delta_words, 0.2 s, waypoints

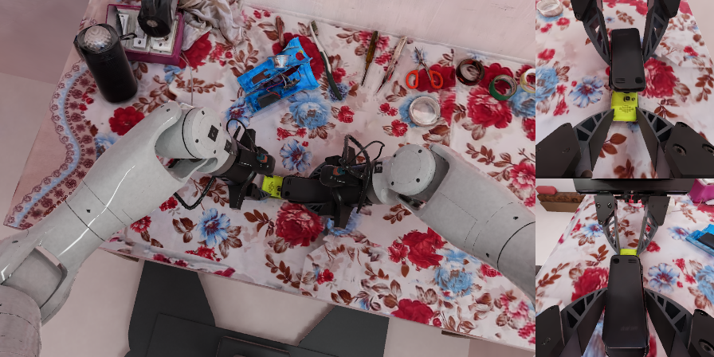R 89 966 233, -63 77 9, 15 0 99, 49. L -2 975 251, 49 87 -9, -17 0 -99, 42. Camera 997, 0 97 26, 100 0 0

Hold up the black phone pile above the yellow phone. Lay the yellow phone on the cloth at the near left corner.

R right 0 tipaway 0 close 15 L left 25 away 5 ccw 1 close 11
